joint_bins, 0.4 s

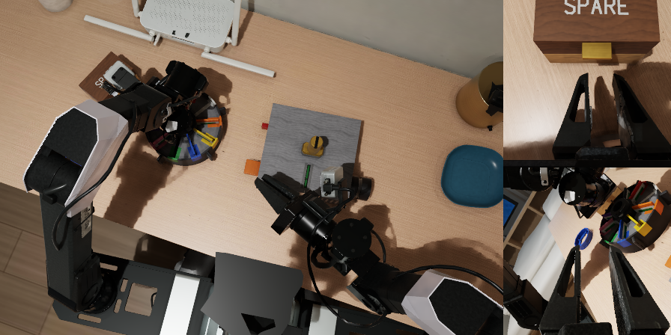R joints 57 101 -27 -71 2 44, 244 30 182, 51 85 -10, 51 -39 -77, 22. L joints -17 116 -71 25 52 -75, 390 340 56, 36 67 -65, 89 -45 2, 20. Camera 99 21 929, 22 5 -98, 21 -98 0

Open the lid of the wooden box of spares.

128 128 128 128 128 128 61 128 128 130 125 129 129 55
